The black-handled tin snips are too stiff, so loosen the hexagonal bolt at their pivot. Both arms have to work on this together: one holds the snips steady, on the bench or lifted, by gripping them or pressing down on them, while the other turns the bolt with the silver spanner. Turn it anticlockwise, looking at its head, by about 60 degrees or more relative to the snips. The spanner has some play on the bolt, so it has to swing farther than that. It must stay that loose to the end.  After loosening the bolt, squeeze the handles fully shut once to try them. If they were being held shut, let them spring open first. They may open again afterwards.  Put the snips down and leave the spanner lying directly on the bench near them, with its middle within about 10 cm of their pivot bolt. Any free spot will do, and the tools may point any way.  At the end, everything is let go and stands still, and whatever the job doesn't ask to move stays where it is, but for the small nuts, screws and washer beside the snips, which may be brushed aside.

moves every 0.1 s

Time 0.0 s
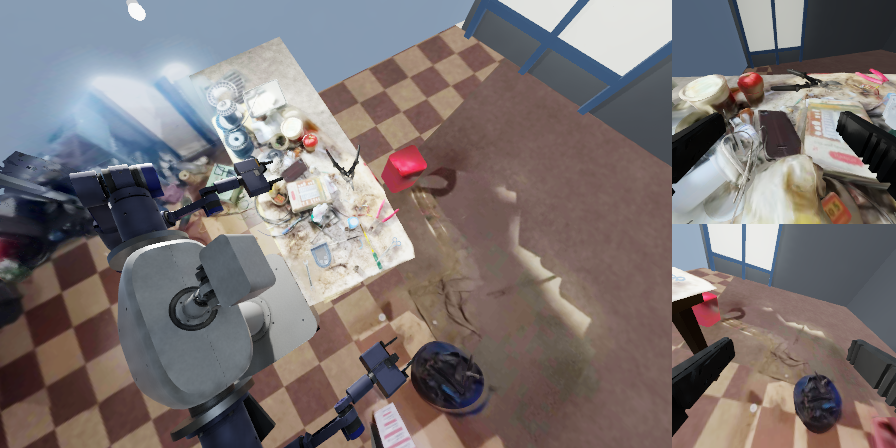C576 R567753199581534547557469424083e444735105 L442746377578540548552503414083e312727296

R499502503501500501500e501501502
R498509510502500504500e504504507
R495516522503499508500e508509514
R491522536505497512500e513512521
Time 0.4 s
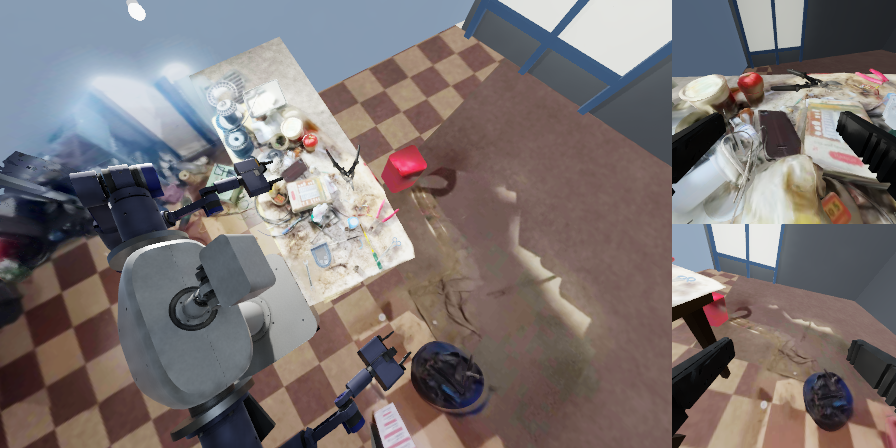C576 R565757204578538549560475424083e445737108 L442746377578540548552503414082e312727296

R485526551506496516500e517515528
R476526565507493519500e522516534
R464523578507490521500e525515538
R453516589506487522500e530514543
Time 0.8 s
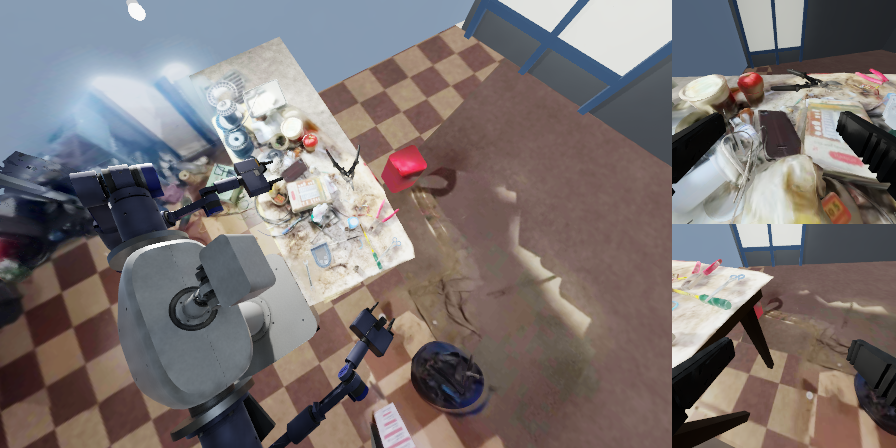C576 R551770236556554563572506431083e456744124 L442746377578540548552503414082e312727296

R440509596505483521500e534512547
R427501597502479520500e537508549
R414494591499475518500e540504552
R405489579496473515500e541499552
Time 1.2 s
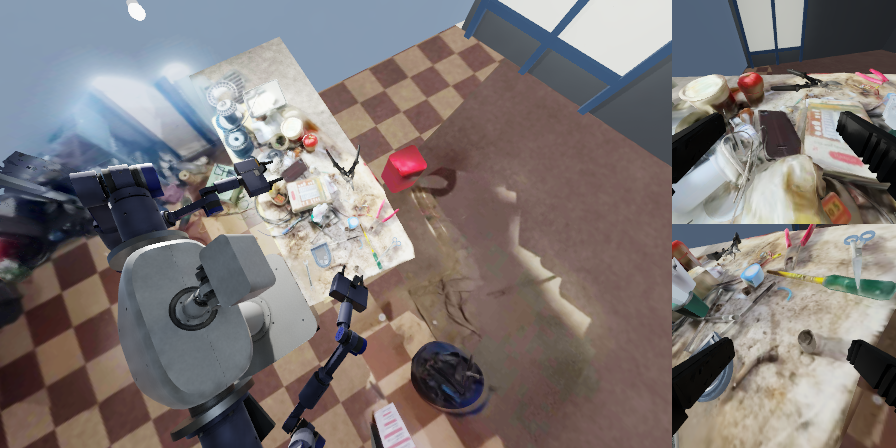C576 R517771276514564575585531457083e471747145 L442746377578540548552503414082e312727296

R400489562492471512500e543494553
R402488544489470506500e544489553
R409494522485470501500e542484551
R422499504483471497500e542479549
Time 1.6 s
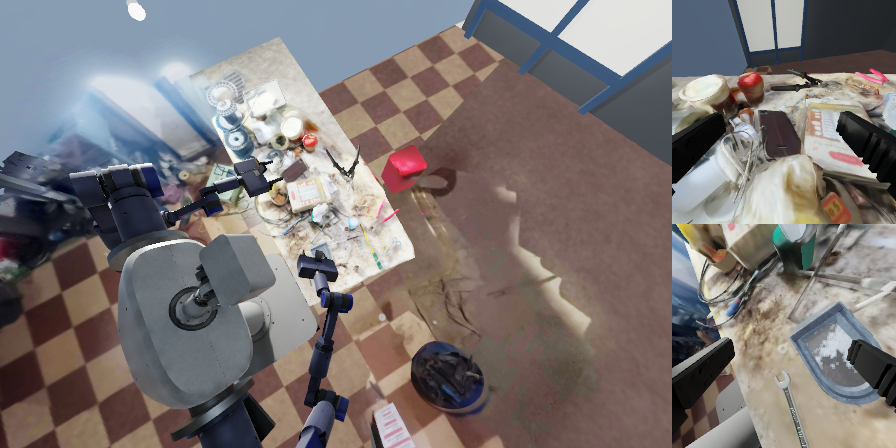C576 R480768291480576562593535487083e487743164 L442746377578540548552503414082e312727296

R439506489482474493500e540475546
R460511477481477488500e536472542
R478514469481479485500e532471539
R495515467482483483500e529471534
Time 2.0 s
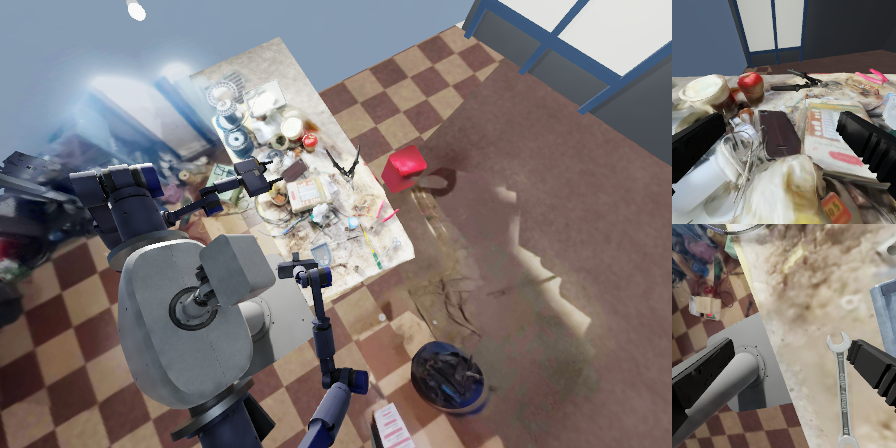C576 R459773282475592529597522513083e503732182 L442746377578540548552503414082e312727296

R507513469483487483500e524471530
R516509473486490484500e520474525
R519506478489492486500e516478519
R517504484492494490500e510484513
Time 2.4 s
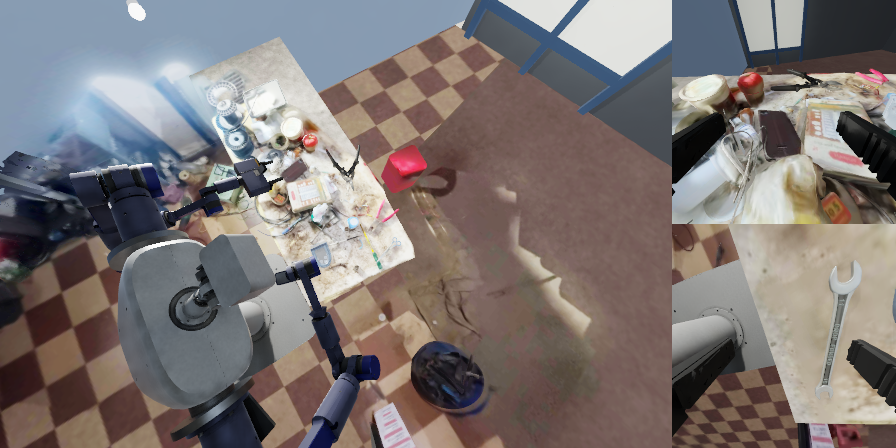C576 R464779268496600503597503526083e511721192 L442746377578540548552503414082e312727296

R512501492495497494500e506491507
R505500497498499497500e502496503
hold
hold
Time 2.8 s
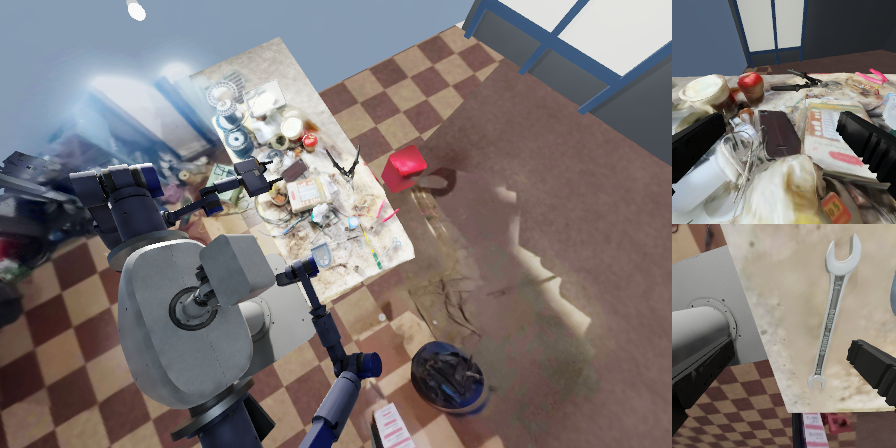C576 R466779266500600500596500528083e513719194 L442746377578540548552503414082e312728299

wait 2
L516490503502506505500
L532479505504513510500
L537474507506515511500
L537473509506514510500
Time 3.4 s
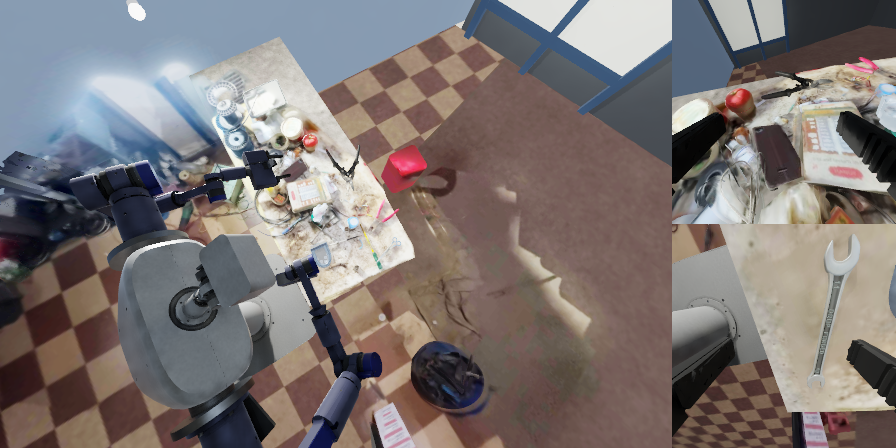C576 R466779266500600500596500528083e513719194 L455739379579549537535514407082e320734328

L539471509506514510500
L538472509506515511500
L538471509506514510500
L538470509506514509500
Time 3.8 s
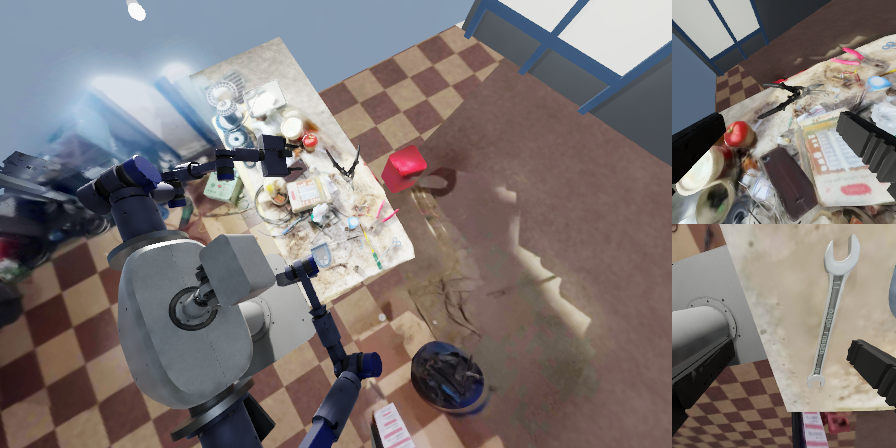C576 R466779266500600500596500528083e513719194 L470728382577559524511525404082e342734362

L538470510506514510500
L539470509505514510500
L523480506503508505500
L506493502
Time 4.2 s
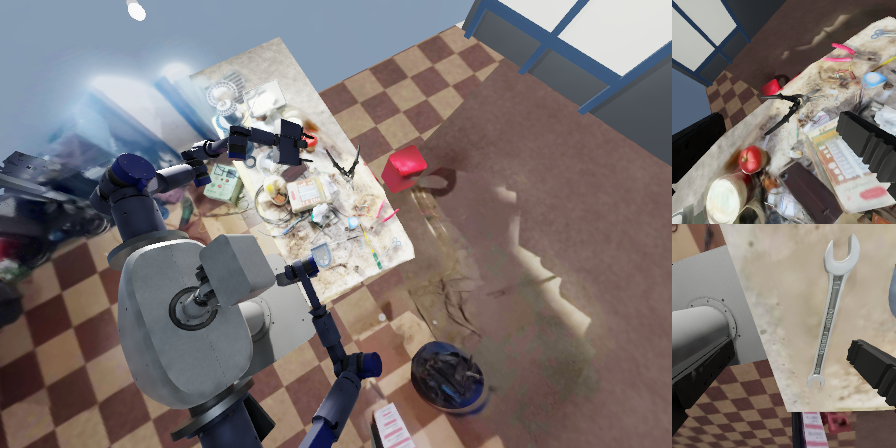C576 R466779266500600500596500528083e513719194 L482720385573566516493531405082e362727380

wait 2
L501502501e502500500
L505507503501501502500e506501499
L511514506503503504500e513501499
L517519508503504506500e518501499
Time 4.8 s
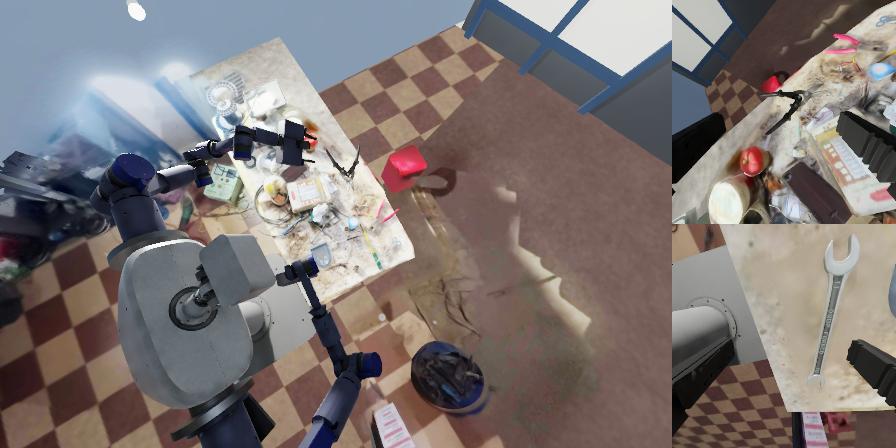C576 R466779266500600500596500528083e513719194 L485724387570569516489534406082e365727379

L521525510504506508500e524500499
L525529510505508509500e528500498
L527533510505509511500e532498497
L529536510505510512500e536497497
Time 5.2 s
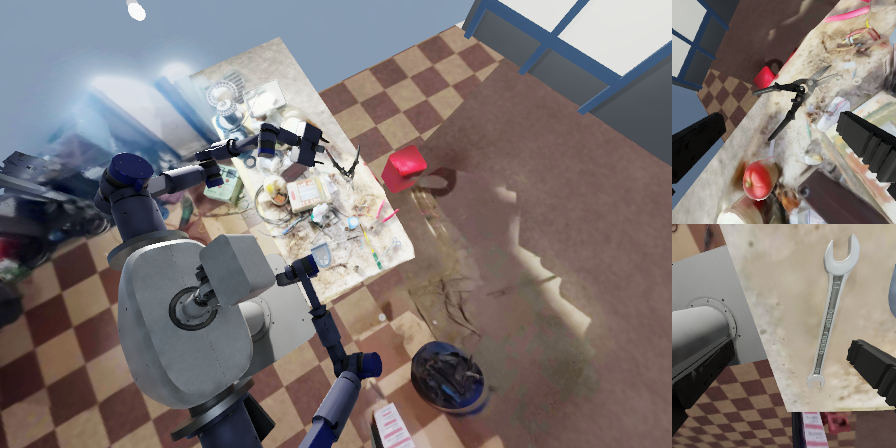C576 R466779266500600500596500528083e513719194 L496738392560578514471538412082e378727378

L530538508505512513500e538495496
L529539506505514514500e540493495
L528537504504515514500e541491494
L526536502504516513500e542488493
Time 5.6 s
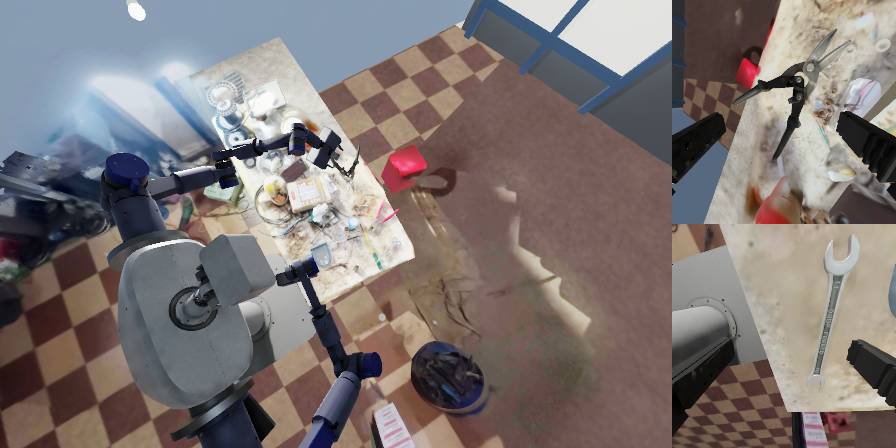C576 R466779266500600500596500528083e513719194 L508756394545589509445535425082e395723376

L524533501504517513500e541486492
L520530499504518514500e542483492
L517527498503518514500e541481491
L514523498502517513500e539480490
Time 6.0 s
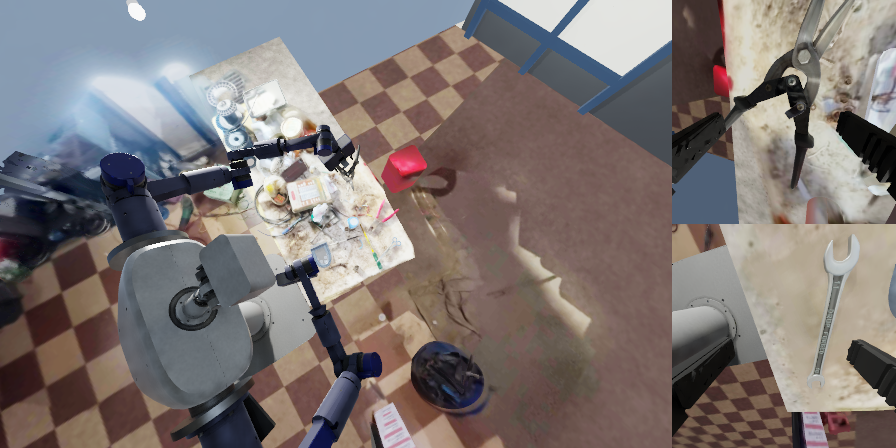C576 R466779266500600500596500528083e513719194 L516769394527596504420524446082e413716372

L511518497502517512500e536479490
L507515497502516511500e532479490
L504511498501515510500e529480490
L502506499500514509500e526480490
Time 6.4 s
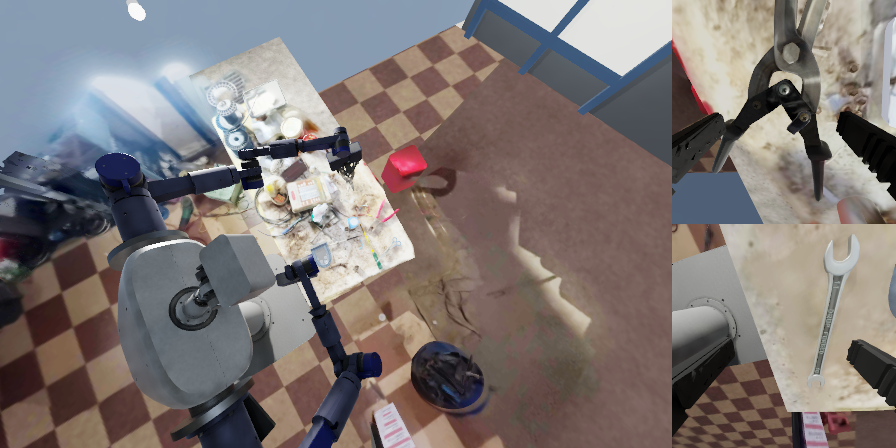C576 R466779266500600500596500528083e513719194 L518775393512599502407512466082e425708368

L501504499500512508500e522482490
L499503499501509506500e518485491
L499500499500507505500e513488494
L499500500500506504500e511489495
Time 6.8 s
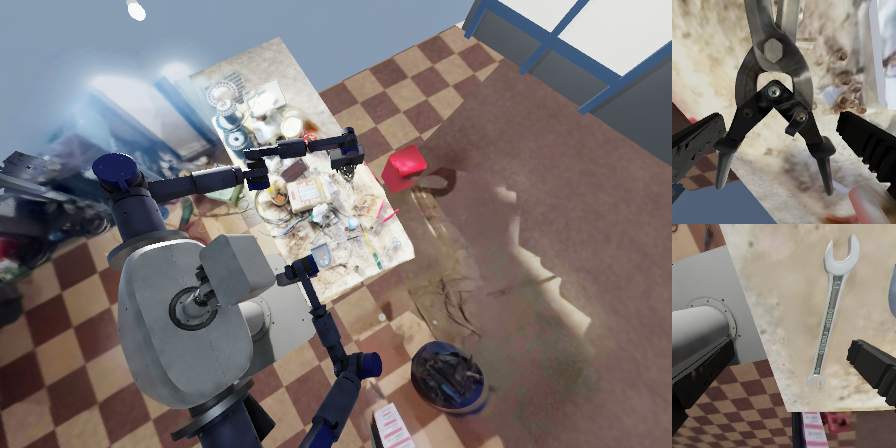C576 R466779266500600500596500528083e513719194 L517777393501600501402502482082e433701365

L500500501500503502500e505495497
L501499499e502499499
hold
hold
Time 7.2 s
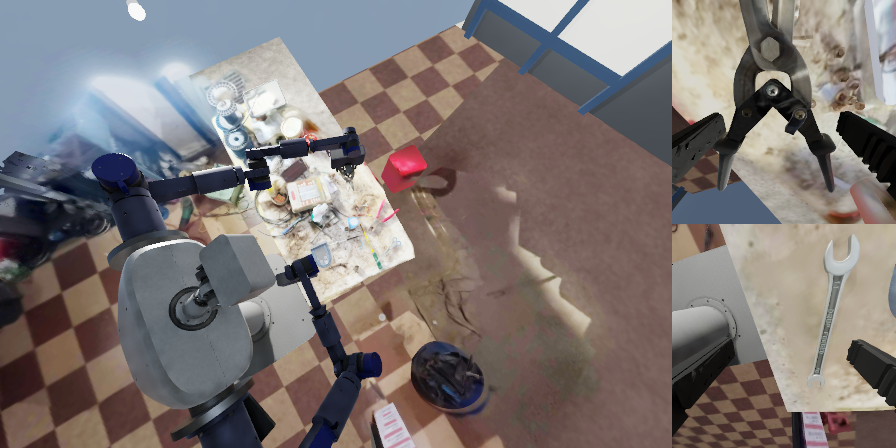C576 R466779266500600500596500528083e513719194 L517777393500600501401500483082e435699364

hold
hold
R501501501500501500460 L501501500501501499500
R503502501500501501460 L502502501502501499500
R504502500500500501460 L503502501503501499500
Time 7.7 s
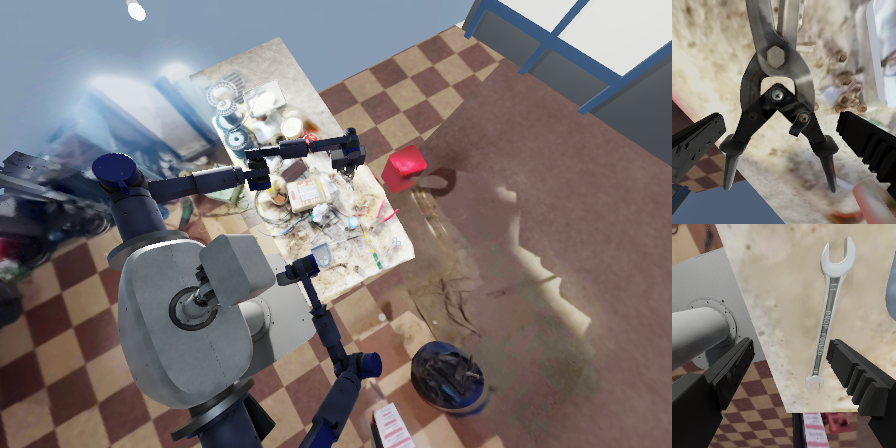C576 R466779267500600500596500527053e513719194 L518776392501600501401501484082e435700364

R502501500500500500472 L503502500
R502501500500500500486 L501503500
R503501500500500500494 L502502500502501500500
R504502500 L502502500503501499500
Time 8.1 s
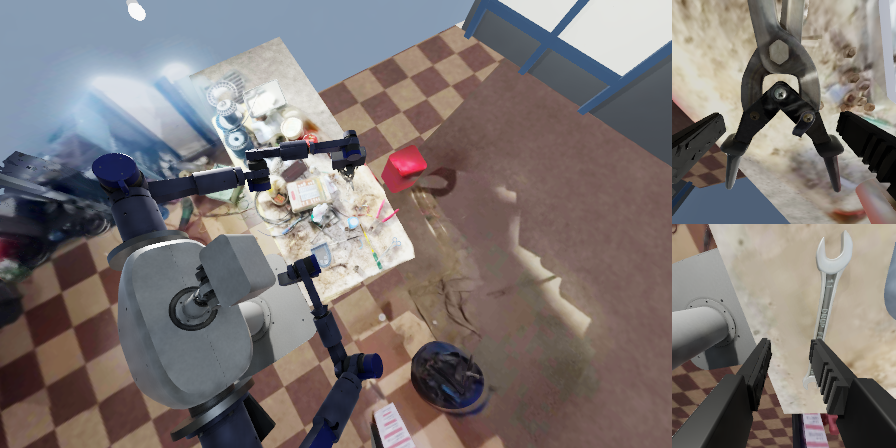C576 R468779267499600500596501527028e513719194 L519777392501600504401502485082e435700363

R502501500 L502502500
R502501500 L501503499
R503501501 L501503500
R504502501 L501503500
